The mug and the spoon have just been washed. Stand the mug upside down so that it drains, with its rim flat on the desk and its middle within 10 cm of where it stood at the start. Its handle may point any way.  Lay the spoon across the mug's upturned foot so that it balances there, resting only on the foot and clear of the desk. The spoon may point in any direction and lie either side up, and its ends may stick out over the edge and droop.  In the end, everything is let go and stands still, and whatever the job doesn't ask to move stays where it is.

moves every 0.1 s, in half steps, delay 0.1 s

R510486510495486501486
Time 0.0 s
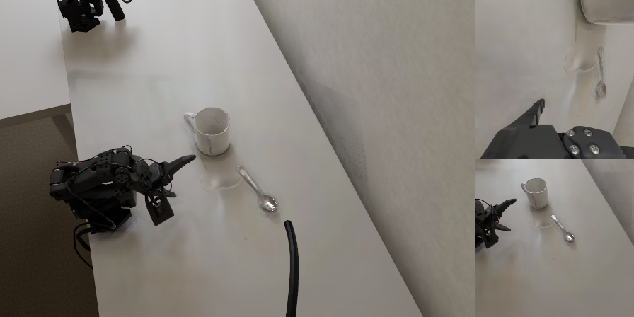C558 R473701353554584504420553473116

R521468524490470501486
R531456530488464497476
R529456533488462497484
R530458536489460496477
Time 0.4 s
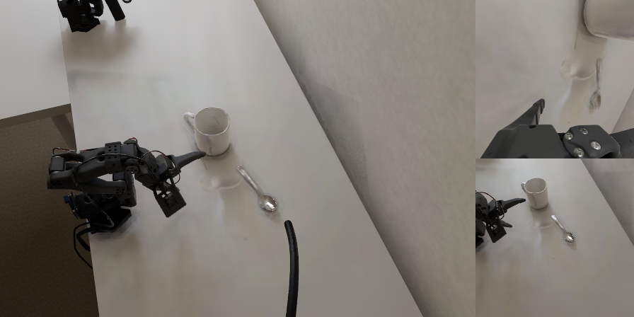C558 R475698356547588506422545457094

R529460538489460496485
R528462539489460496480
R524464542488460497487
R520470542488460500483
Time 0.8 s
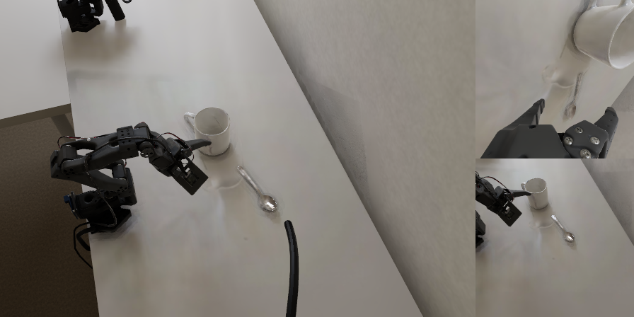C558 R481691363545589511437540434069

R517474542488460500489
R514480543488460500487
R512482544488460500492
R508488546487460502491
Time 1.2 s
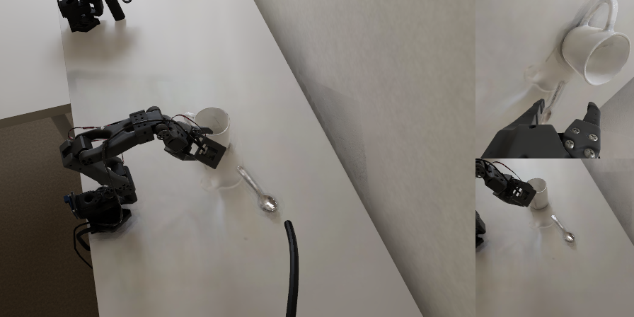C558 R485687371540590515456533417052

R508492546488458500494
R505494547488460500493
R504492549490460501500
R503494550490460501494
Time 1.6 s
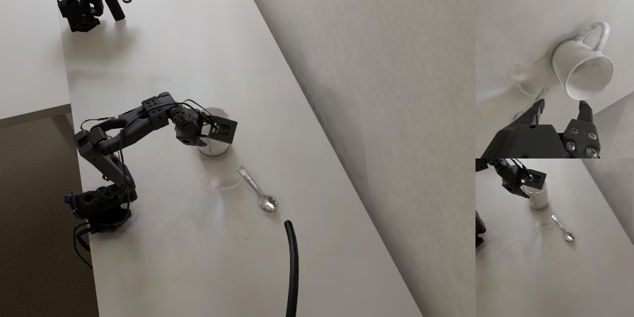C558 R487687379534592518480525405043

R500494551491460499500
R498494552491458499495
R496494551491458499500
R495492532496474500500
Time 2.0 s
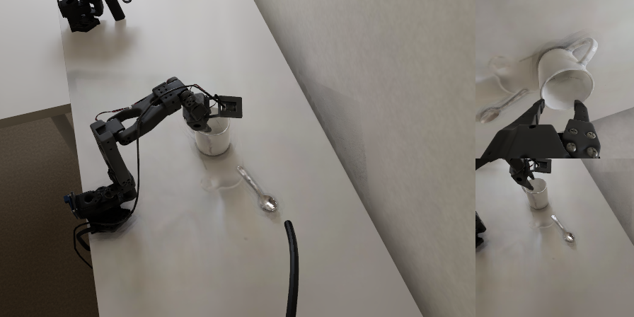C558 R488687389528594519506518402037

R495494529497478498500
R493496533494472499500
R493496533494474499500
R494492522498484499500
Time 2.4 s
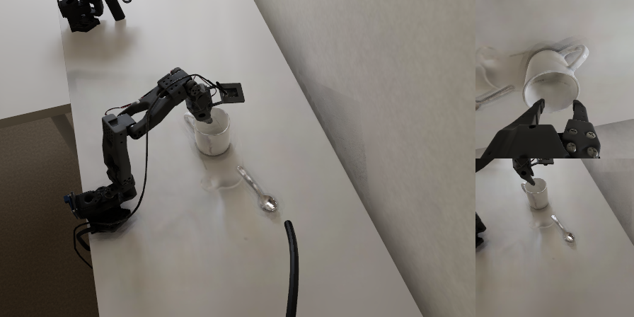C558 R487688395524595519522514403036

R492494518498484499500
R491496520498484499500
R491496520497484501500
R492494518497484501500
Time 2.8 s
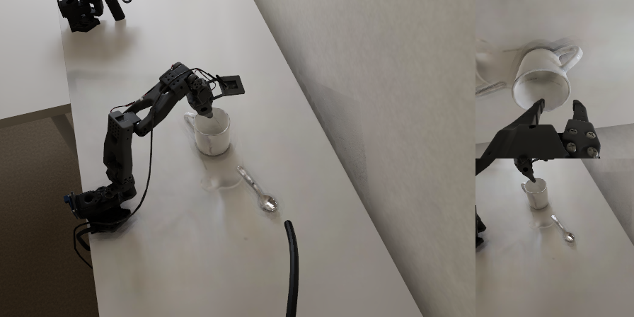C558 R487688398523596519529512405036

R493494519498484499500
R492496518498484499500
R492496514498488499500
R493494508501492498500
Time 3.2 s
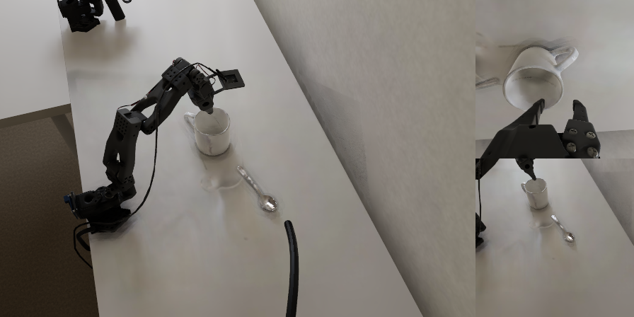C558 R487688401521596519536510407036

R494494503
R493494505
R496492507
R496492507
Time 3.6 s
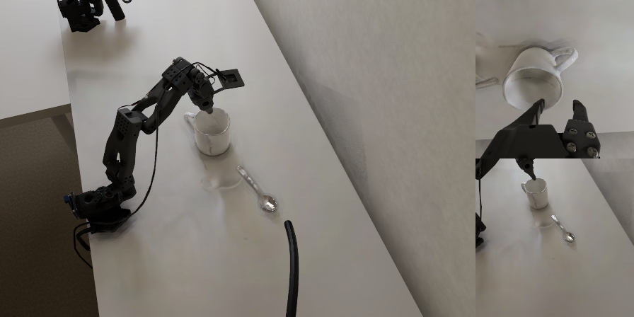C558 R486688401520596519537510408036

R496496502
R499496502
R501496503
hold
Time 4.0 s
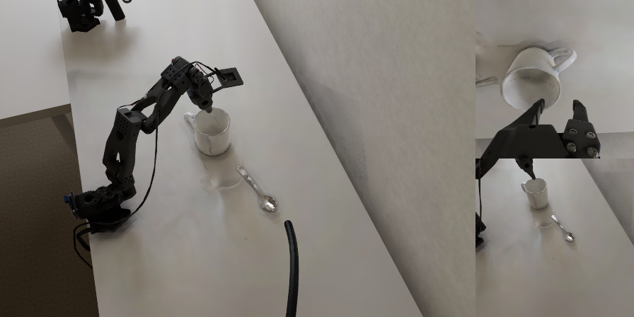C558 R486688401520596519539510408036

hold
R494516503494500506500
R491534504490500510500
R493548505488500514500
R496550502488500514500
R498540503491502508500
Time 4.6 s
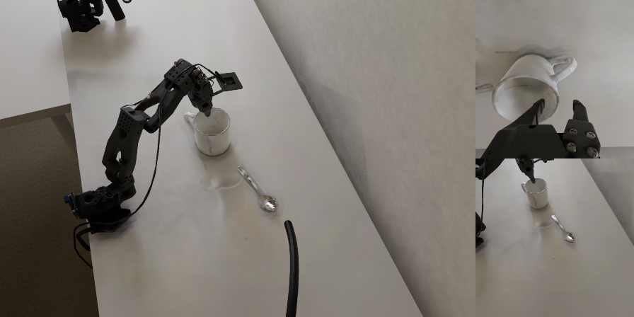C558 R485694402514598513540507409036

R500528504495502504492
R500526504495500504492
R501524505498502503495
R500518504
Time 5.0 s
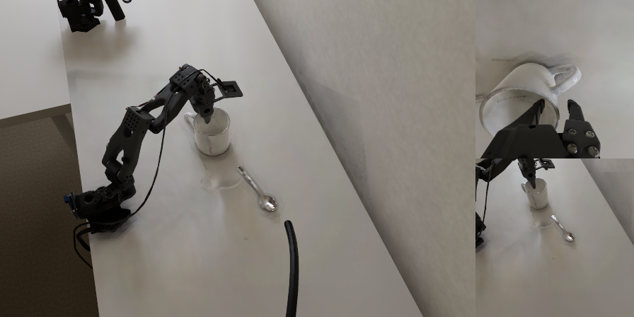C558 R484700402509599508541504409029

R501516505500500500488
R500514507500500500488
R498518508499500502492
R499516509
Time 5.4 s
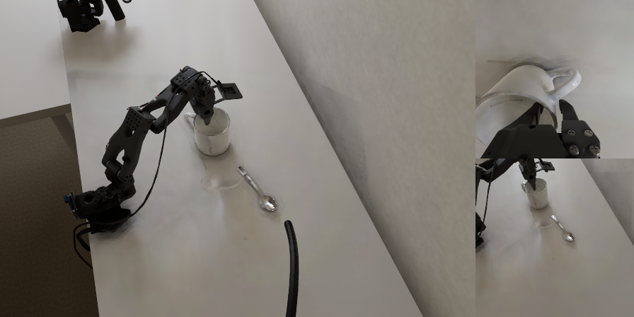C558 R483702403508599507542503409018

R500512507
R502504504503502499484
R502502504503502499484
R503502502503502499492
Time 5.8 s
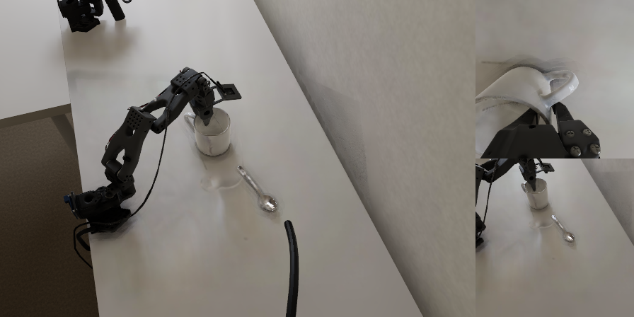C558 R483704404508599507543503410008

R504502500500504500495
R504502500501504498495
R503502499500502500495
hold
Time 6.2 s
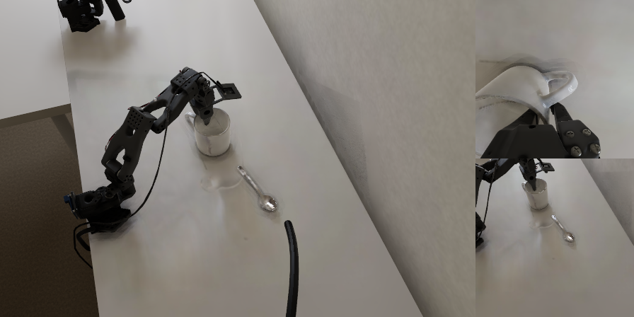C558 R483704404508599508543503410007

hold
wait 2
R501482498504508498495
R502462497507514495495
R505446496515520490495
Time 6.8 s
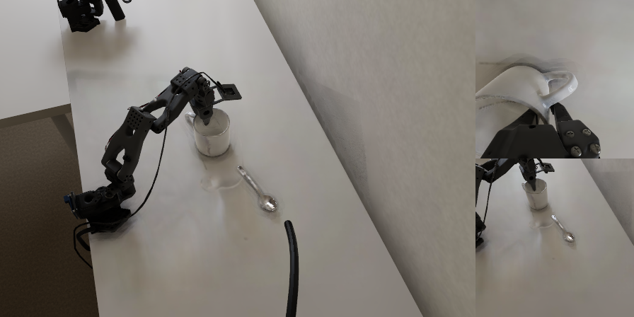C558 R483704404507599507540503408007

R506436494521524487495
R509440496526526483495
R510454494528530484495
R510462490527532486495
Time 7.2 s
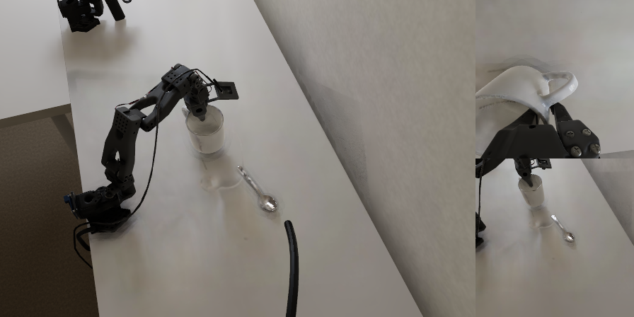C558 R482697402514598514523511403007

R509462492530530485495
R511466493531530486495
R509468492531530486495
R510468490531528486495
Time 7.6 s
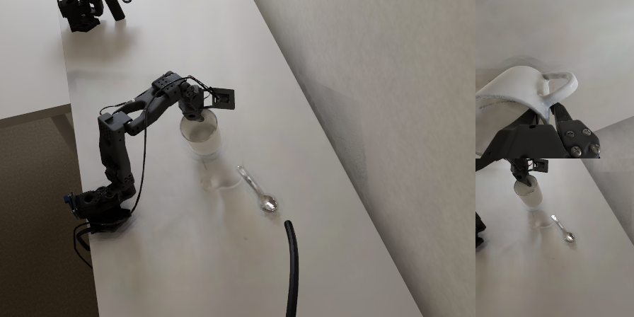C558 R483694400524594525501525403007

R509466492533528487495
R511464493533528487495
R510464494535528488495
R511464493536528486495
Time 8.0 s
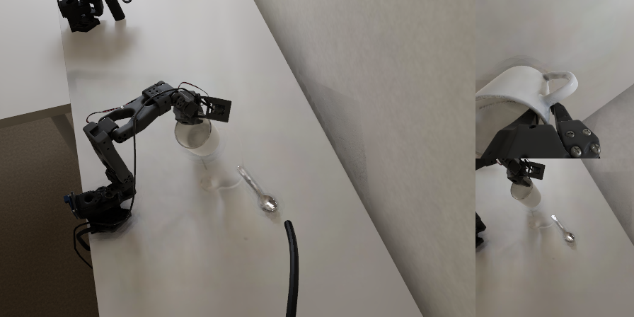C558 R483691398533589533485539409006

R509464492536526486495
R509466492538526487495
R509466492538524487495
R509470492538524487495
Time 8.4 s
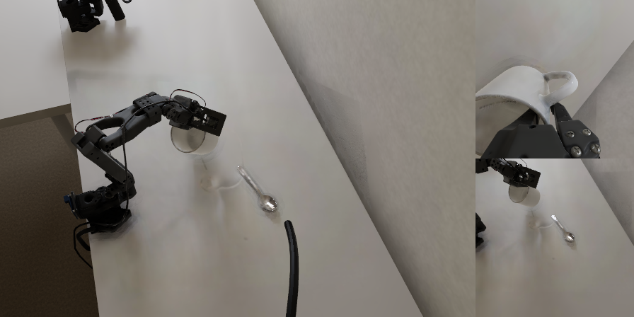C558 R484689396545579543467559426006

R509472492539524488495
R509474492541522489495
R509472492541522489495
R508472493541520489495
